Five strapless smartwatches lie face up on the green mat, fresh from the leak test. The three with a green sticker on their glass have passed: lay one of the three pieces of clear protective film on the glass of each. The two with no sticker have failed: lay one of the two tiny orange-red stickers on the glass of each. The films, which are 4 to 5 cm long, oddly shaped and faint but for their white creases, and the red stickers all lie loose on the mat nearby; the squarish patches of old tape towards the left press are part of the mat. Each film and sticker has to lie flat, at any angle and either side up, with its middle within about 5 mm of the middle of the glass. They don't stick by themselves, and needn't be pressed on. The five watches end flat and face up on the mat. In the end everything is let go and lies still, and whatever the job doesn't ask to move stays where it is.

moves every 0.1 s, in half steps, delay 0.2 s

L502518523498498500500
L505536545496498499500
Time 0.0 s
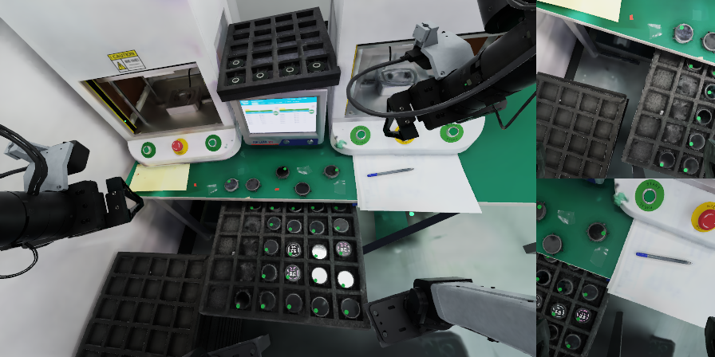C557 R552578322488590541596501526098 L419575289491590544597498523098

L509568581492494498487
L508590607492490498487
L505604621492486498485
L500606624496484499491
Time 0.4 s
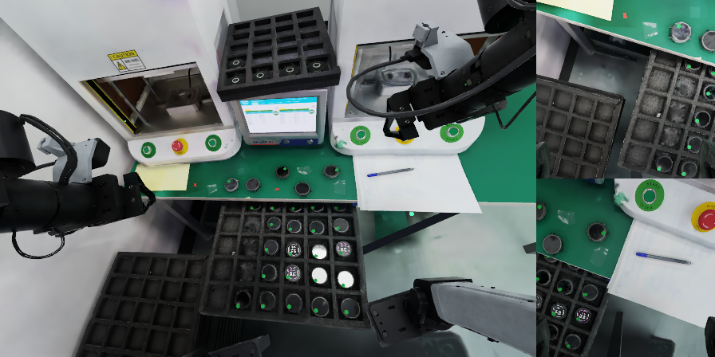C557 R552578322488590541596501526098 L422583296493592540598498522089

L499604621498482501487
L499604619500482502491
L502608616500484502487
L503614612498484500491
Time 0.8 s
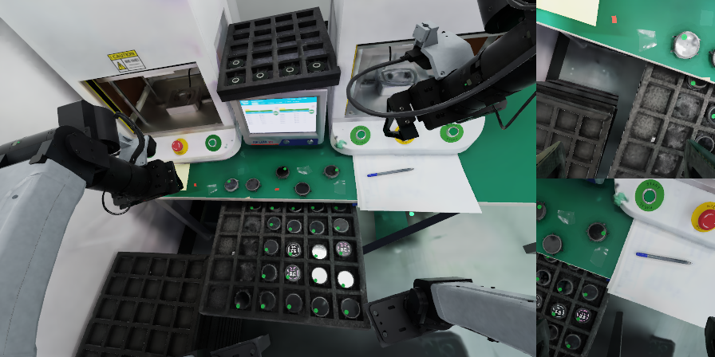C557 R552578322488590541596501526098 L424602314494595532597498526071

L502618606498484500487
L505616604498484500491
L504598590502486500490
L505584578503488503494
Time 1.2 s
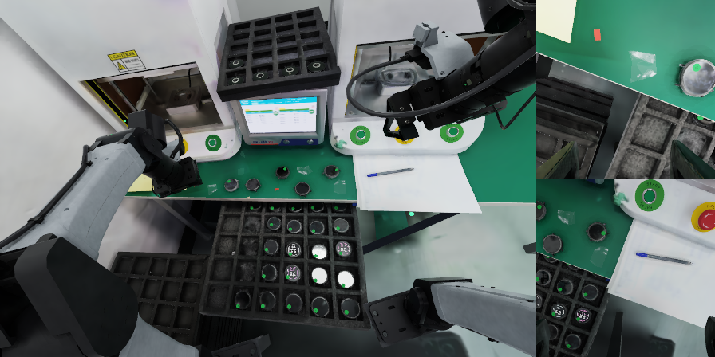C557 R552578322488590541596501526098 L425624328494597524595498531055

L503556552505490503500
L500538541505492503500
L499518529507494504500
L497512520505496503500
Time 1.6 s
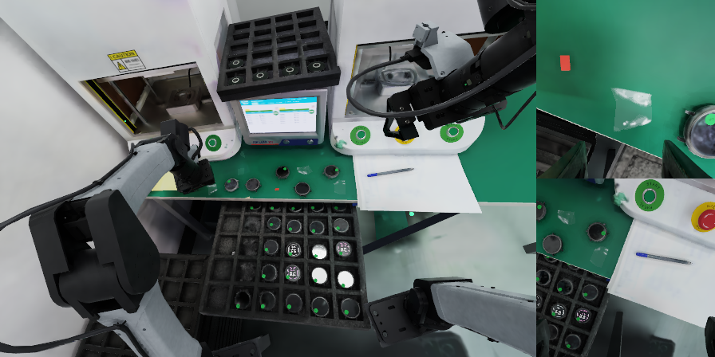C557 R552578322488590541596501526098 L427641338493597522594499535047

L499508514
L500510506
L501510502
L502512500
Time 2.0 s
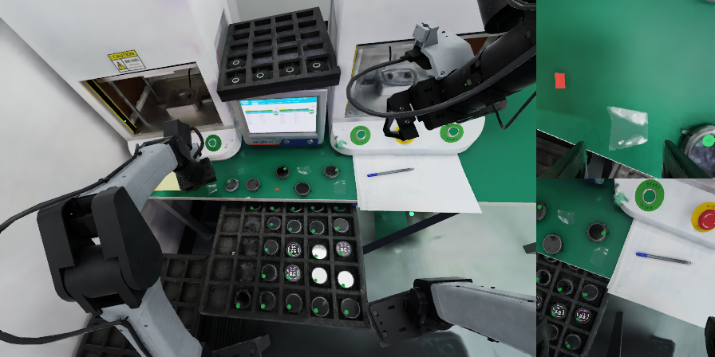C557 R552578322488590541596501526098 L427641340492596526593498536047

L500512498
L500512498
L500508500
hold
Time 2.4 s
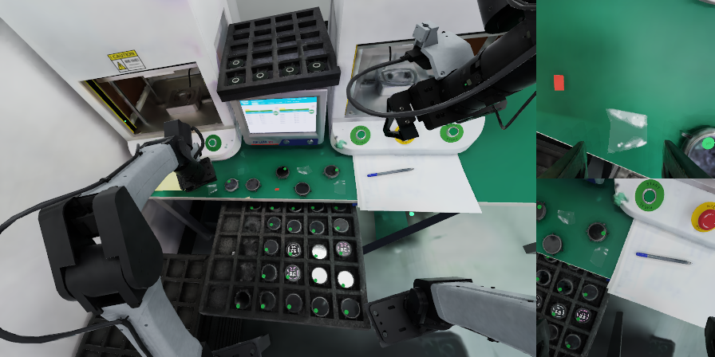C557 R552578322488590541596501526098 L427642340492596525593498536047

hold
L500494502
L500494502
L500496500
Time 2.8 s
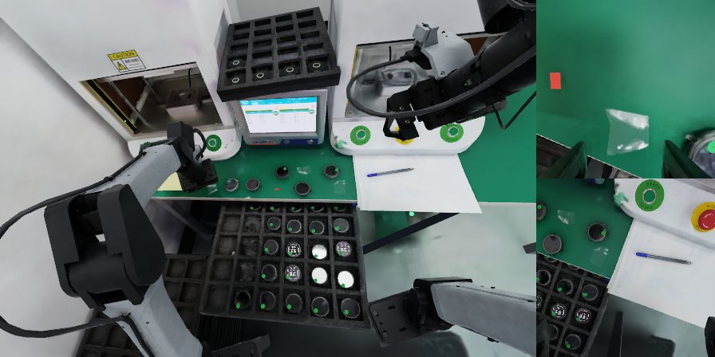C557 R552578322488590541596501526098 L427643340491597524593499537047

hold
hold
hold
hold
